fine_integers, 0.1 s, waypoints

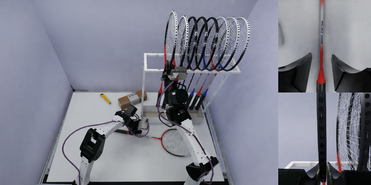R 458 -139 627, 84 1 54, 3 -100 -2, 7. L 366 -12 63, -7 -66 -74, -99 16 -5, 38. Camera -124 -2 1129, 62 0 -78, 2 -100 2
45764,-13933,62737,-14956,72,-27271,714,36604,-1161,6341,16277,-19414,6760,3848

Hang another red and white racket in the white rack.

45779,-14128,62139,-15276,-42,-27124,0,37059,-2380,4349,16090,-19453,6715,3760
